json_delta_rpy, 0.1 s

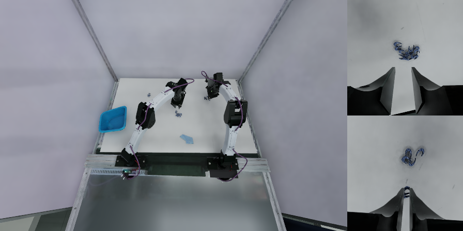R 508 -260 65, 43 17 -89, 37 -93 0, 12. L 402 1 86, 25 -14 -96, -30 -95 6, 32. Camera -161 13 952, 49 2 -87, 3 -100 0

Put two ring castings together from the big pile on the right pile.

{"right": {"grip": 0.00}, "left": {"position": {"x": 1.0, "y": -0.4, "z": -0.1}, "rotation": {"roll": 0.0, "pitch": 0.2, "yaw": 3.6}}}
